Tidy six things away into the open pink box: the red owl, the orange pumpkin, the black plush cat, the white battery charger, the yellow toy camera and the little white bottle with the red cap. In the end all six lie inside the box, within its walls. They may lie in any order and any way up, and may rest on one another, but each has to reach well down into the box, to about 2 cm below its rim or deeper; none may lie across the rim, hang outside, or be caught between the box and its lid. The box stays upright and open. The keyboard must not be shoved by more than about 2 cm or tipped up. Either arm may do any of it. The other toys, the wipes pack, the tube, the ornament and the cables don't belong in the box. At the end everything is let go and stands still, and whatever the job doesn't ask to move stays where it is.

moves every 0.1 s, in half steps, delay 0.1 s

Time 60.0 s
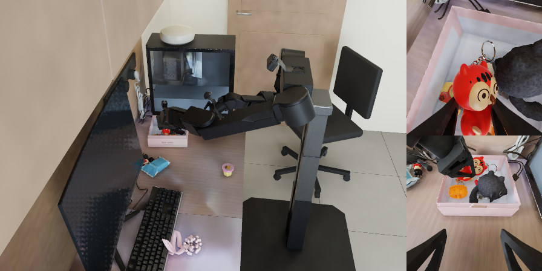C534 R499771693418557499500500600070e597767735 L450787691474582551594511532039e505721607

L497512494496500501518
L497510492496500501518
L495508493496498501517
L497506496
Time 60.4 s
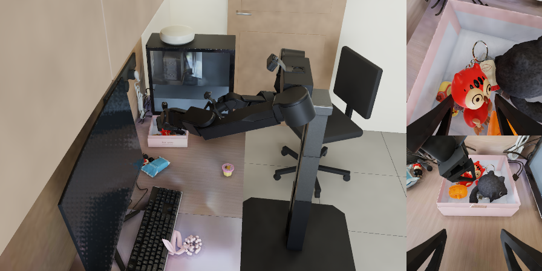C534 R499771693418557499500500600070e597767735 L450788691474583550594511532055e505721608

L500504498
L500504498
hold
L501466494
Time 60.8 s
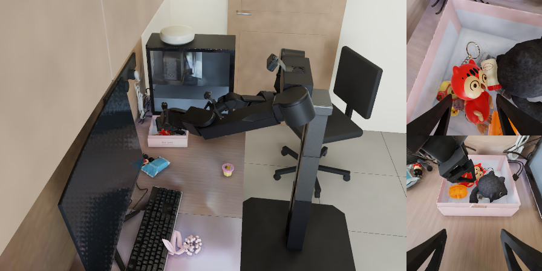C534 R499771693418557499500500600070e597767735 L450789691474583549594511532056e505721608

L503428490502502498500
L516398470516514488515
L513392436520518481515
L500422429515506494509
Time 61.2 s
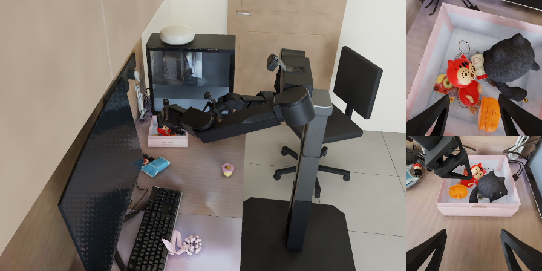C534 R499771693418557499500500600070e597767735 L455780686484584552596501527065e503720599

L499456452511494505500
L524472481508498503500
L536482499508502501500
L523486493508500501500e510526468
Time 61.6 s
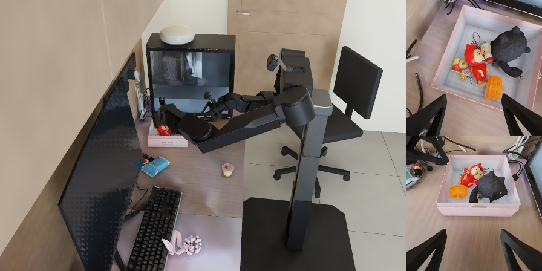C534 R499771693418557499500500600070e597767735 L454772676482581556595500530070e502720583

L510486483506498501500e508520467
L503488479506496499500
L508486483
L510484486504498501500
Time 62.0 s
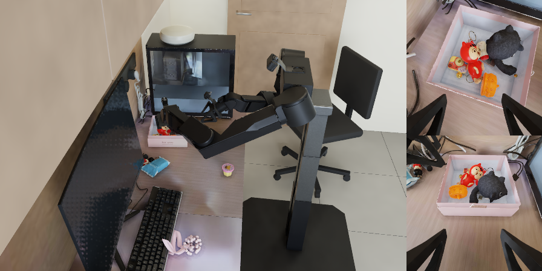C534 R499771693418557499500500600070e597767735 L456771674481580557595500531070e503724579

L509486489506498501500
L509490493
L503492495
L502490498
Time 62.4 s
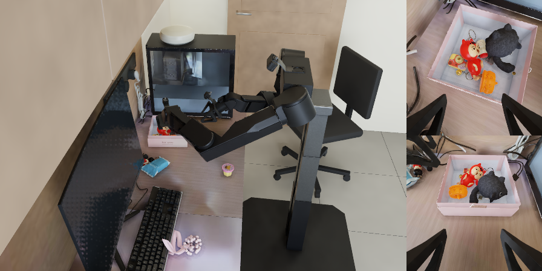C534 R499771693418557499500500600070e597767735 L457770672480579558595500532070e504725576

L502490498
L502490498
L499494496
hold
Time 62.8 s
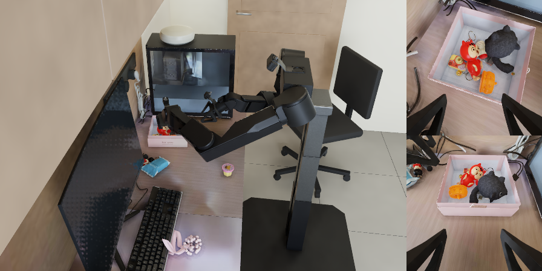C534 R499771693418557499500500600070e597767735 L457769672480579558595500532070e504725576

hold
hold
hold
hold
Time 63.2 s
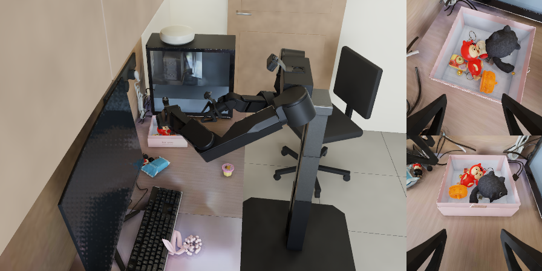C534 R499771693418557499500500600070e597767735 L457769672480579558595500532070e504725575

hold
hold
hold
hold
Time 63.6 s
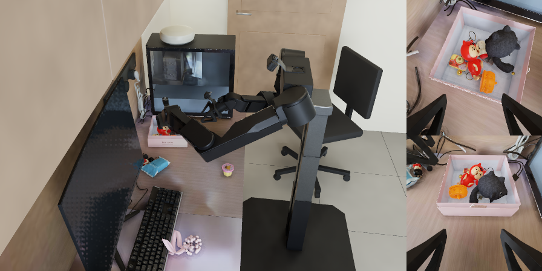C534 R499771693418557499500500600070e597767735 L457769672480579559595500532070e504725575

hold
hold
hold
hold
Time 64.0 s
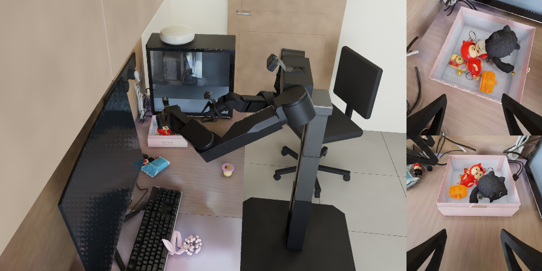C534 R499771693418557499499500600070e597767735 L457769672480579559595500532070e504725575

hold
hold
hold
hold
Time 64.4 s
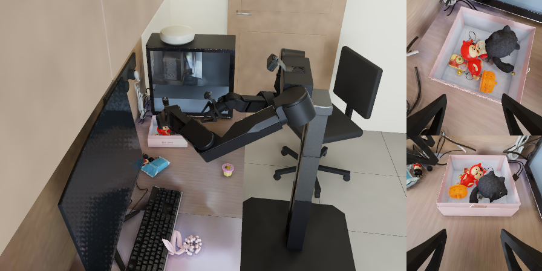C534 R499771693418557499499500600070e597767735 L457769672480579559595500532070e504725575

done
